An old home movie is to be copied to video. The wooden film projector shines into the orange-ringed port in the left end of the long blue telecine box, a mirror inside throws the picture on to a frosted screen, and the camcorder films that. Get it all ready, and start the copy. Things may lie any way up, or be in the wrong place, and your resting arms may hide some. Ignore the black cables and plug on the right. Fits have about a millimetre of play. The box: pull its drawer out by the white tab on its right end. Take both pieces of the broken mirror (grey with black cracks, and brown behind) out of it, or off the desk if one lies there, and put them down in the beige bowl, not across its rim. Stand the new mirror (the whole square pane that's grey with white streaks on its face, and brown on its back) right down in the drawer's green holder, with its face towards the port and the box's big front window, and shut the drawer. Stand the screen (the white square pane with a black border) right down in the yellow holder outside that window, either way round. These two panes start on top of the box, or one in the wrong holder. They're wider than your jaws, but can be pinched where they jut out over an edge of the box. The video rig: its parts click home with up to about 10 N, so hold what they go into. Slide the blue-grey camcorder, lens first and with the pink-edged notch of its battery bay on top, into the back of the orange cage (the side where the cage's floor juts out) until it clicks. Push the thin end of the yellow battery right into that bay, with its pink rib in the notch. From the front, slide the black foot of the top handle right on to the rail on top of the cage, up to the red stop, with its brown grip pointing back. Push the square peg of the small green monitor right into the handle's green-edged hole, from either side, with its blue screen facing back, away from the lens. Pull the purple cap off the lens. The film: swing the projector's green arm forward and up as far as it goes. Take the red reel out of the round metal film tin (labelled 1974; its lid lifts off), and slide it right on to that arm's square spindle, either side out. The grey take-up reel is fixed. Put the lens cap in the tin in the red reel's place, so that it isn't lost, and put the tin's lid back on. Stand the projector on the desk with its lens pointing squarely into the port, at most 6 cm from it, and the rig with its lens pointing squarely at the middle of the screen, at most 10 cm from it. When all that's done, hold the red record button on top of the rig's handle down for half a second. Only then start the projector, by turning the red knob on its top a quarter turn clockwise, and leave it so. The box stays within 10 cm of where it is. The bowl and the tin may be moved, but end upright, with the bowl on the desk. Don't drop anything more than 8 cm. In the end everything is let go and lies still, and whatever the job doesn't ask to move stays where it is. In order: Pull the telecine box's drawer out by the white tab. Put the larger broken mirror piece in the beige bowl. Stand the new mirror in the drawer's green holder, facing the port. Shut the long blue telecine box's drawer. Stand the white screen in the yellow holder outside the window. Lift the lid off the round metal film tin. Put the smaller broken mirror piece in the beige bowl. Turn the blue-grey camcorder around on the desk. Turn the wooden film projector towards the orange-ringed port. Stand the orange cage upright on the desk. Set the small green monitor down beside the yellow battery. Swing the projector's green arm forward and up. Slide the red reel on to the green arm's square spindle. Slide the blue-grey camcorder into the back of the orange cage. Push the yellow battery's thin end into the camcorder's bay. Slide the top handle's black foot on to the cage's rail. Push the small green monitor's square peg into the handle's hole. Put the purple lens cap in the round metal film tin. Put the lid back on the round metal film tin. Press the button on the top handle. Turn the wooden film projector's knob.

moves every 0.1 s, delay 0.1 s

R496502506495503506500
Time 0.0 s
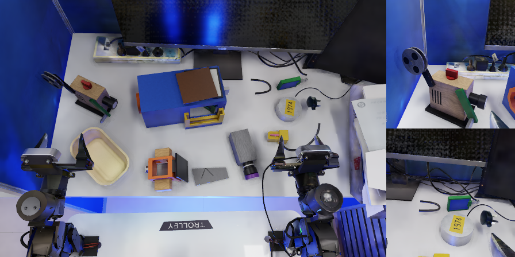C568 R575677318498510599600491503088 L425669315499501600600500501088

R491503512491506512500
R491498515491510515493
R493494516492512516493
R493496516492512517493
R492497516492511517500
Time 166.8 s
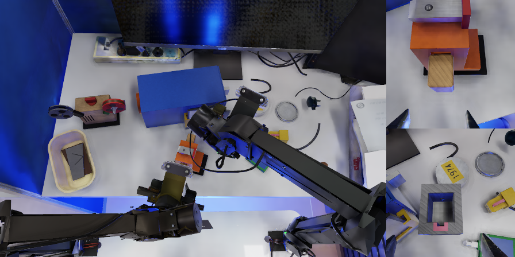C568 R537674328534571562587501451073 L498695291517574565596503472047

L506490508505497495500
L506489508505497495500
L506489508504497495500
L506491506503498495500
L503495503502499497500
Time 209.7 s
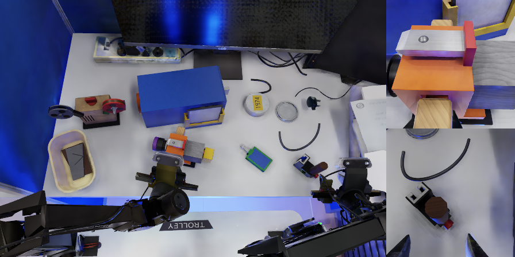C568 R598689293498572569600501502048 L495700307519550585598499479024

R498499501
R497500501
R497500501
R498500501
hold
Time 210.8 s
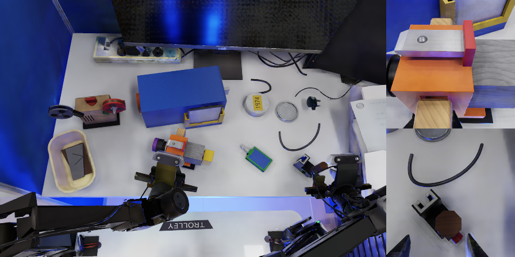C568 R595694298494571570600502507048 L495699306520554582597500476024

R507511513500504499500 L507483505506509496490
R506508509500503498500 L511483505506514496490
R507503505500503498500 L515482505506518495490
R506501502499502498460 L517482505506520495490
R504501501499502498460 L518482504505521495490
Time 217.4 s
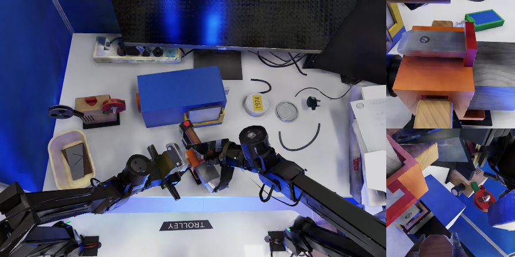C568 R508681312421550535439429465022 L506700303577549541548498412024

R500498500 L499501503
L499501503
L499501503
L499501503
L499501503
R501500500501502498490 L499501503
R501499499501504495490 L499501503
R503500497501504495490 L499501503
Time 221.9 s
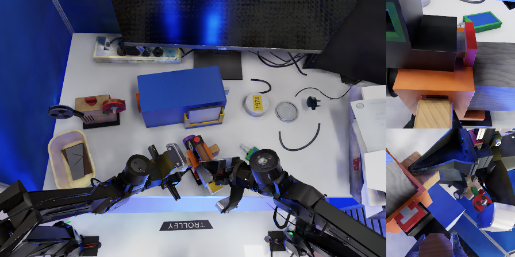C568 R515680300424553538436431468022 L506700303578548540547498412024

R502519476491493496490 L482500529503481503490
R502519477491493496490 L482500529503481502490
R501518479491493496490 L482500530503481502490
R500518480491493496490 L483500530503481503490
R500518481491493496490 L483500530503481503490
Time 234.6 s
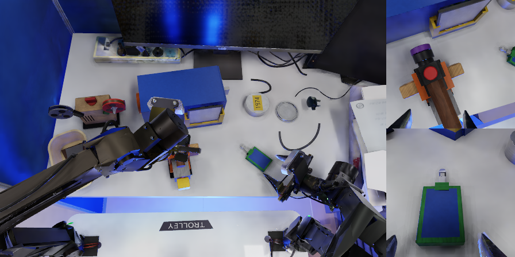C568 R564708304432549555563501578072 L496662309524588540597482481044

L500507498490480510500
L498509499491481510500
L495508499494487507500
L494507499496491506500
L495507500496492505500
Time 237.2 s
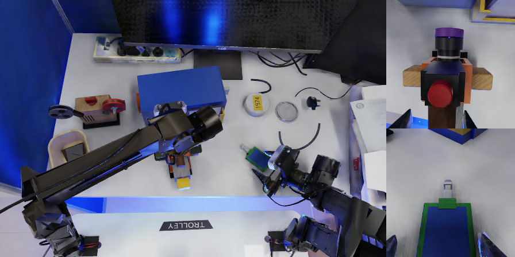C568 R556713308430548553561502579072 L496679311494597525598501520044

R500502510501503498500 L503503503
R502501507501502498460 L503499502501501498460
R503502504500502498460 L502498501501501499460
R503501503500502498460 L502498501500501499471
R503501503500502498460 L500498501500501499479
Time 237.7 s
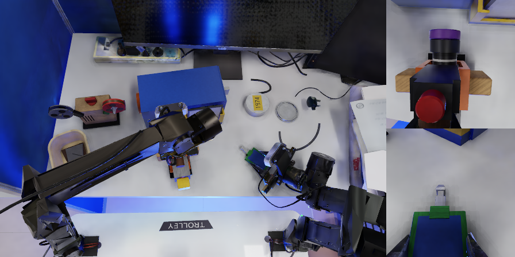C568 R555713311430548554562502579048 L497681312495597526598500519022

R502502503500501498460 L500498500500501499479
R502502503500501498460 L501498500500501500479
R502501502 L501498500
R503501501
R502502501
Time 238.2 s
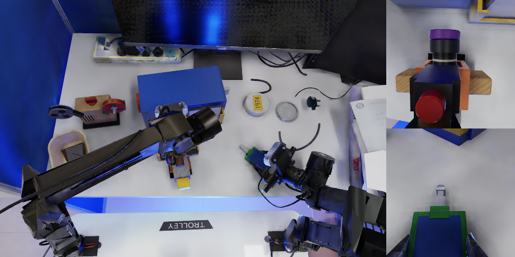C568 R555713311431548554562501578048 L497681312495597525598500519022

R501502500
R502501500
R502501500
R500494500501500499490 L500489500
R499487501502499499490 L500478500
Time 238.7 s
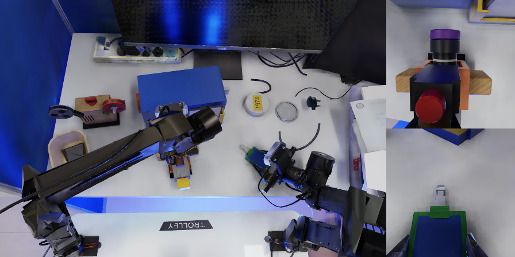C568 R555713311432549555563500578048 L496681312495597525598501519022

R492481502509495500490 L496480508502497499490
R486479502515491499490 L494487515503494498490
R483477503519489498490 L494499516502493499490
R482476505521488498490 L496506514503494499490
R481476505521488498490 L500512509503496499490
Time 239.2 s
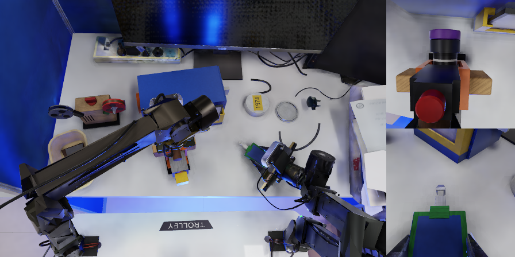C568 R553708313432544558558484580048 L494677315493597523597501524022

R480476505521488498490 L503514505503498498490
R480477505521487498490 L503506505503498498490
R480478506521488497490 L503499505503499498490
R479479505522488497490 L502499505503499499490
R480479506522488497490 L503499504503499499490
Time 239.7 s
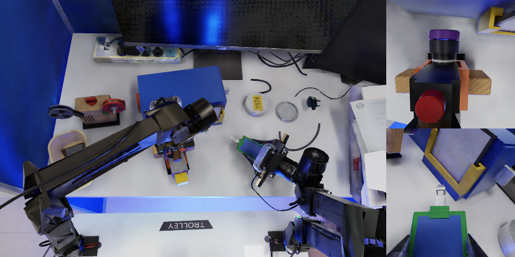C568 R546701317425531558544458579048 L494681315493597523597501525022

R481480506522489496490 L502499505503499499490
R480480506522488496490 L502499505503499499490
R480481506522488496490 L502499505503499499490
R480481506523489496490 L501499504
R479482504523489496490 L501499502
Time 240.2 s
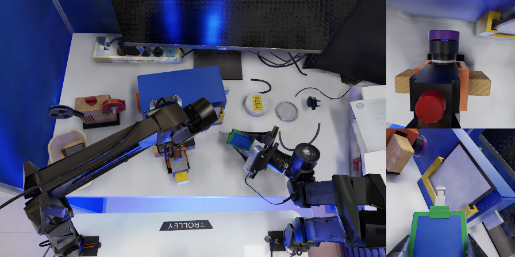C568 R538695321418519554530433568048 L494681316494597525597500526022

R479483504522489496490
R479484504522489496490
R479485504522489496490
R479486502522488496490
R478487501522488496490
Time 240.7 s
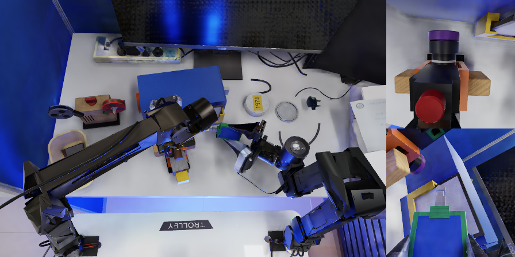C568 R529690325412509547517414548048 L494681316494597525597499526022

R477488499521488496490
R478488499521488496490
R480490498520489496490
R482491497517490496490
R484493496515491497490
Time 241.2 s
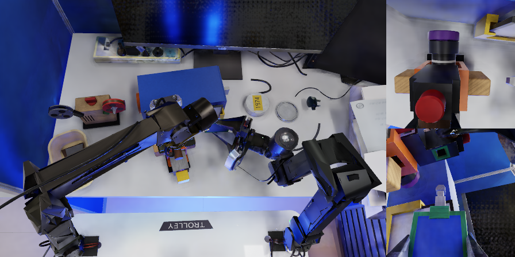C568 R520687328407502537506403522048 L494681317494596526596499526022

R490495495509493498490
R492496494508494499490
R491495495508493499490
R489494495509493499490
R489495495509493498490
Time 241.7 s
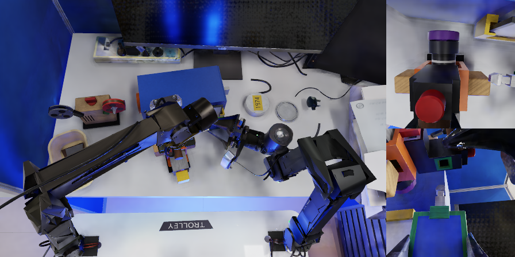C568 R516685328405501531502400509048 L494681317494596526596499526022

R490496495509493498490
R492497495507494499490
R495498494504495500490
R497497494502496500490
R498496494502496500490
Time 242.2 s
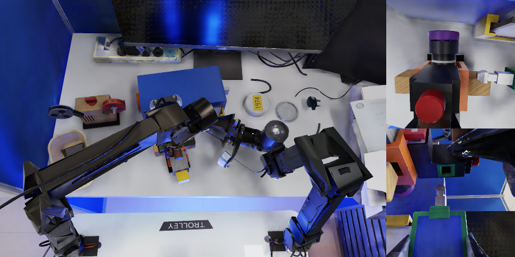C568 R513685329404501528500400502048 L494681317494596526596499527022

R498496494502496500490
R498495494503496501490
R498496496502498501490
R499497498
hold
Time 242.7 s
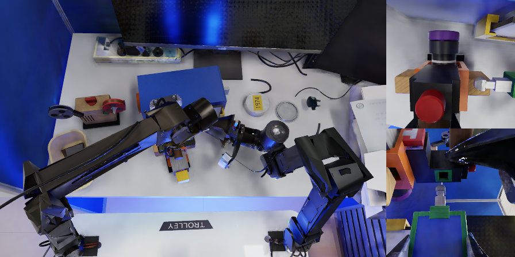C568 R513684328403500525500400500048 L494681317494596526596499527022

hold
hold
R499499498499499499490
R497498497
R496500497
R496501498
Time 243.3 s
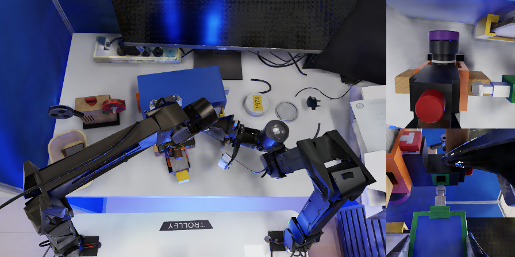C568 R512684327403500524500400501048 L494681317494596526596499527022

R498501500
hold
hold
hold
hold
hold
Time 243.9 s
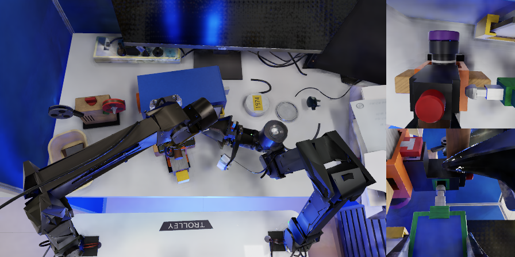C568 R511684326403500523500400501048 L494681317494596526596499527022

hold
hold
R498500501499500499490 L499500500
R496500501499501499490
R494500500
R494500499
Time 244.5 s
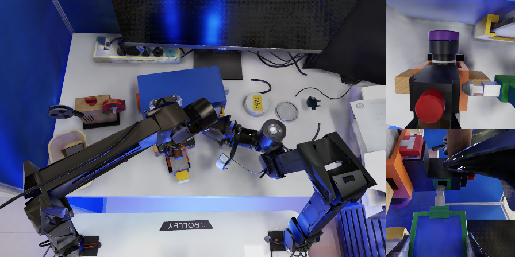C568 R510684326403502524499400502048 L494681317494596526596499527022

R494500499
R494499499
R493499499
R491500498
R492500495500498500490 L504500501501500499490
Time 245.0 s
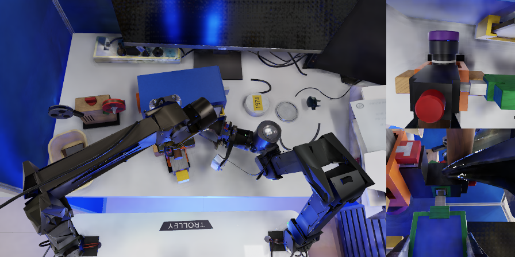C568 R507684326403502525499400502048 L494681317493596526596500527022

R493501493500496500490 L507499503501500497490
R494501491500495500490 L509498504502501496490
R493501488500494500490 L512498505503501495490
R494501488500494500490 L511498505503500495490
R492500486500492501490 L514497507503500494490
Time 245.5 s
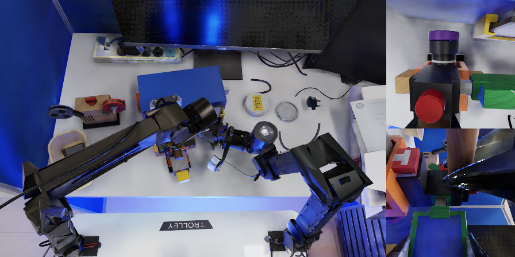C568 R505684325403502525498400501048 L494681317494596526597499526022

R490500483499491501490 L517496508504501493490
R488500479499489501490 L520495509504501491490
R489500479499489500490 L520495509504501491490
R489500478499488500490 L521494511505501491490
R488501476499487500490 L522493513506500490490
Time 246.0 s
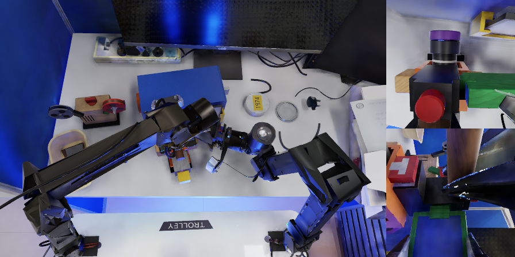C568 R504684324403502524499400501048 L495681317496597526597497525022

R487500474499486501490 L524492514506501489490
R486500472499485501490 L526492514507501488490
R485500470499484501490 L529491515507501487490
R484500467499483500490 L532490516508501486490
R483501465499481500490 L535489517508501485490
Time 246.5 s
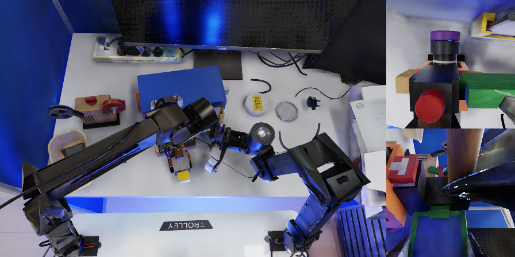C568 R503684324403501524499400501048 L495681317495596526597498525022

R483501465499481500490 L536490517508502484490
R484501465499481501490 L536490517508502484490
R485500465499481501490 L537489517508501484490
R485500465499481501490 L537489517508501484490
R485500465498481500490 L537489517508501484490
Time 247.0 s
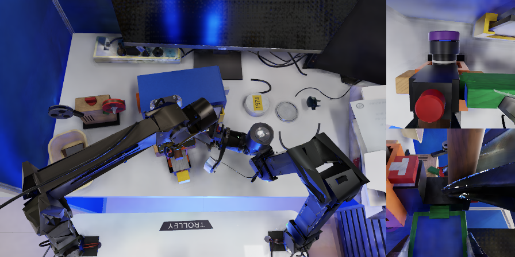C568 R503684324403501524499400501048 L494681317494596526597499525022

R485500465498481500490 L537489517508501484490
R485500465499481501490 L537489517508501484490
R485500465499481501490 L537489517508501484490
R485500465499481501490 L537489517508501484490
R486500465499481501490 L537489517508501484490
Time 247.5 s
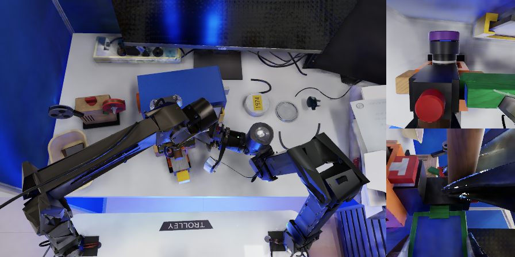C568 R502684324403502524499400501048 L494681317494596526597499525022

R486500465499481501490 L537489517508501483490
R490500476499487500490 L525493512505501489490
R494500487499493500490 L513496507503500494490
R497500494499497500490 L506499504501499497490
R499500501500501500490 L498501501500498501490
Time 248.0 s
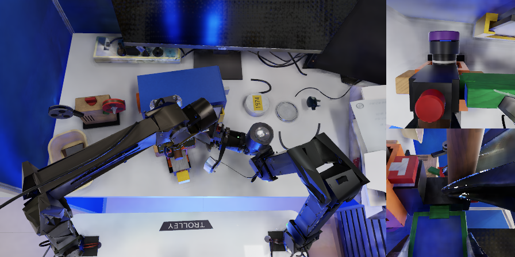C568 R502684324403502524499400501048 L494681317494596526597499525022

R499501500
R500501499500500500519
R500500499500499500519
R500500499500499500515
hold
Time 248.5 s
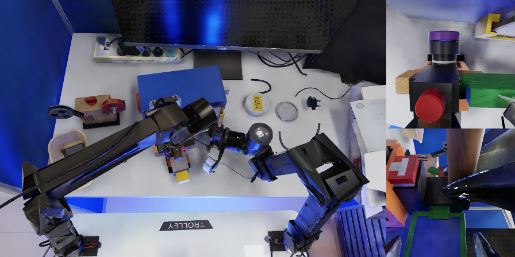C568 R502684324403502525499400501065 L494681317494597525596499526022

hold
hold
hold
R507501498
R512500497
R513499495
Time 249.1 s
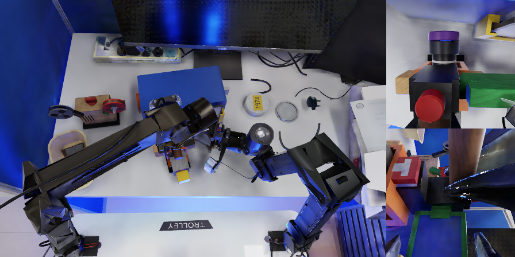C568 R504684324403502524498400502065 L494681317494596525596499527022

R510498496
R509498496
R508498497
R507498497
R507499497
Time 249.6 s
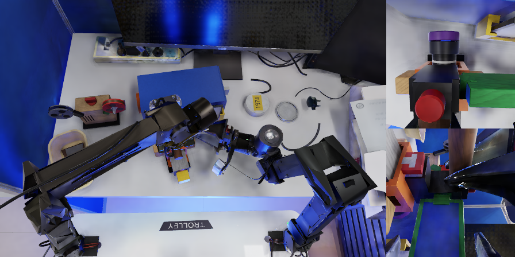C568 R509684323403502524498400502065 L494681317493596526596499527022

R507499497
R504499498
R501498499
hold
hold
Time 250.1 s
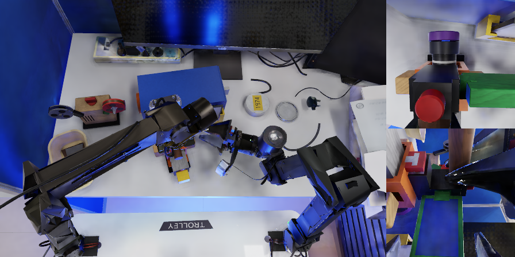C568 R511684322403502524499400501065 L494681317493596526596499527022

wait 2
R508505496493500499500 L500489499500501500490
R516509493486500497500 L500479499500502500490
R520514491481500495500 L501481496498508500490
R521516490479500495500 L502490493496514500490
R521518490478499495500 L504497489495520501490
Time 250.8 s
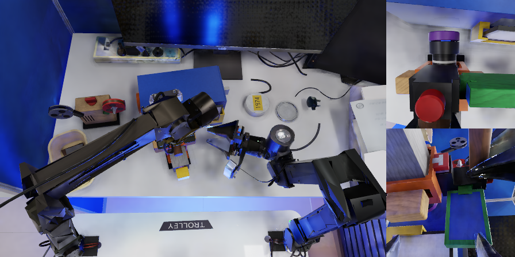C568 R517686320403509524495401516065 L494676318494596527598500522022

R521517489478499495500 L506496488494523500490
R521517488479499495500 L508494488495524499490
R521517488479499495500 L509494488495524498490
R520516487479499495500 L510493488495524497490
R520515486479498496500 L511493489495524497490
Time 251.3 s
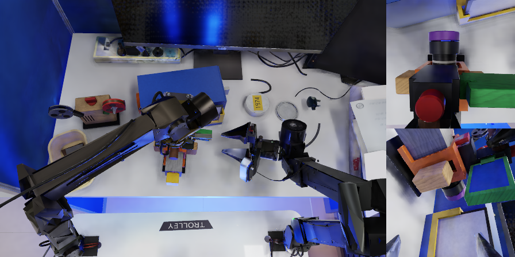C568 R528693316405525520487412546065 L496675315498597523599504489022

R520515485479498496500 L512493490496524497490
R520515484479498497500 L513493490497524496490
R512509487486498499500 L513494489497524496490
R503503490493498501500 L514493489496524495490
R499499495498499502500 L514493489496524495490
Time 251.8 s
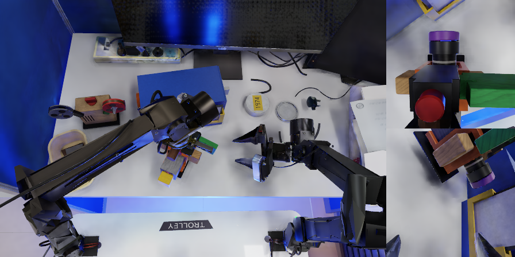C568 R537699312408537512480429567065 L500674312505598519590504456022

R499498498 L515494490497525495490
R498498498 L514495491498525495490
R498498497 L515495491498525495490
R499499498 L516496491498524494490
R499499498 L516497492498525494490
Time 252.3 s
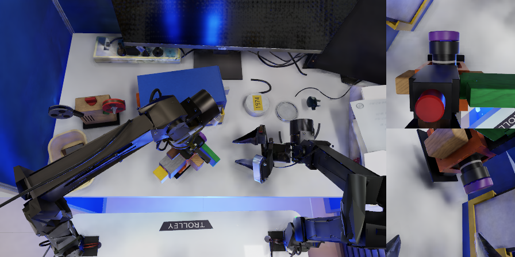C568 R537698312407536511481429567065 L504673310512598516569503428022

L516498492498525493490
L515499492498525493490
L514501493498525493490
L513500494499524493490
L513504495498518493490
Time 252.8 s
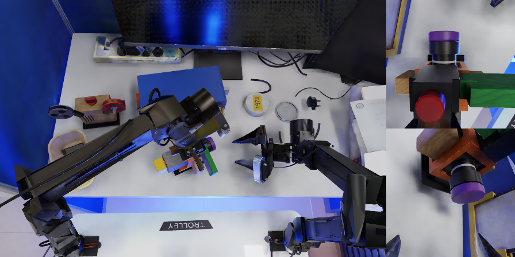C568 R537698311407535511481429568065 L508674309518598512539503408022

L513507495498512494490
L512508494497508494490
L512505494497506494490
L511503494496504494490
L510503493496503493490
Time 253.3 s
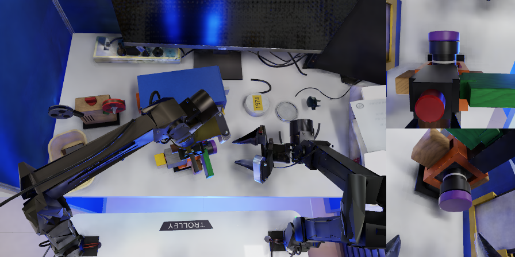C568 R537698311407535511481429568065 L508678310520597511528505404022

L510505493496503494490
L509503492496503494490
L510502493496503494490
L510502491495503494490
L510501491495503494490
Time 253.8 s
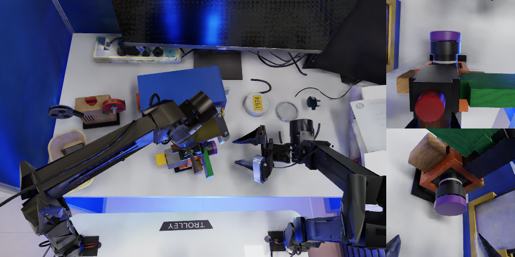C568 R536698311407535511481429568065 L508681310521597511527506404022

L510501491495503494490
L510501491495503495490
L510501491495502495490
L510501491495502495490
L509501491495502495490
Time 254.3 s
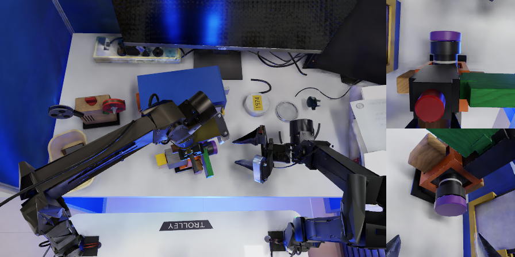C568 R536698311407535511481429568065 L509681310522597511527505404022

L507500491496502496490
L504499494497502498490
L502500495
L501500495
L500500497
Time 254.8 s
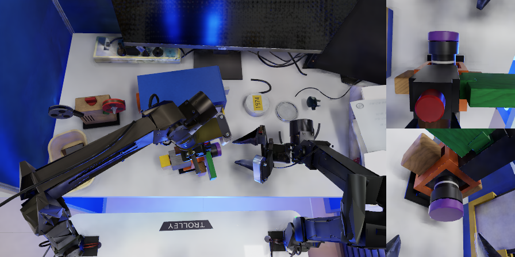C568 R536698311407535511481429568065 L511681309526596508525501403022

hold
hold
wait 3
R486504502500501499500
R471508503500502499500
R478507508501503498500
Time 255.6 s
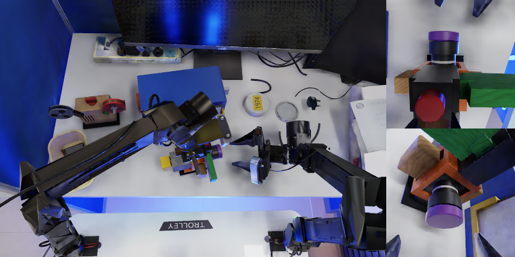C568 R533699310407535509481430569065 L511681308526596507525500403022

R486505512501504498500
R487507509500504498500
R490507506500503498500
R495504507501503499500
R499503506501502499460
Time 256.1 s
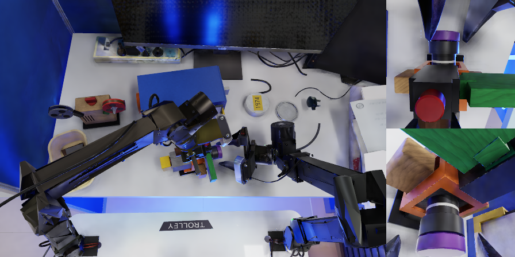C568 R525701311407536511481430569065 L511681308526596506525500403022

R500503505501502498460
R501502505501502498460
R501502505502502498460
R501502505502502498460
R501502505502502498460
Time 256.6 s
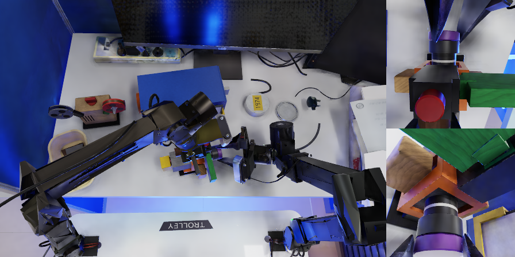C568 R524702311407536511482431570042 L511681308526596506525500403022

R504502504 L499500500
R507502504 L497500500
R510502504 L496500500
R513502505 L495500499
R514502505 L493500497
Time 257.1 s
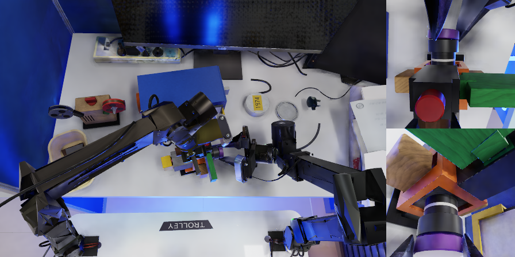C568 R526702312407536512482430569042 L512681308527596507525500403022

R515502505 L491500497
R509502501 L493501497
R506500499 L497501499
R506499500 L499500500
R507498500 L500500500
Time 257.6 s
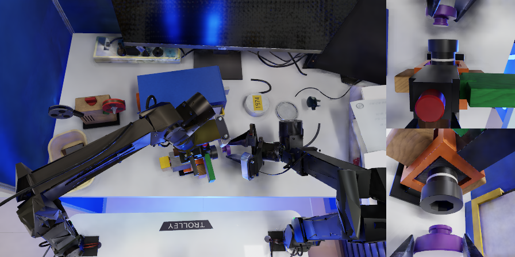C568 R532703315409538515482430569042 L510681308527596507525500403022

R506497498500498502490 L501500500
R506497498500498503490 L503500501
R506497499500498503490 L503500501
R504497498500498503490 L503500502
R500496497500498502490 L503500502
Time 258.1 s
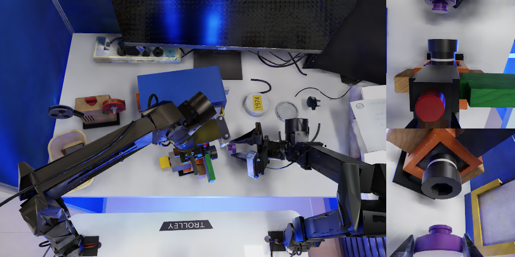C568 R536703316409539514481430569042 L510681308525597506525500403022

R498496497500498503490 L503500501
R498496498500498503490 L502500501
R498496498501498503490 L502500501
R498496498 L502500501
R499497499 L502500501
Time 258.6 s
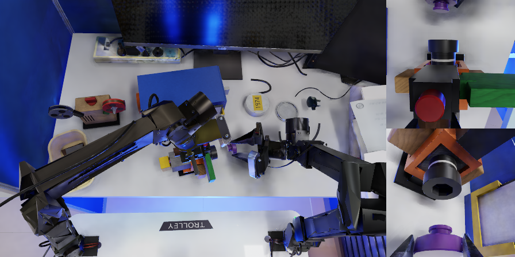C568 R536703315408538513481430569042 L510681308525597506525500403022

L502499501
hold
hold
hold
R509501506502500492490 L501490501500499500490
R518502513503500484490 L501479500500498500490
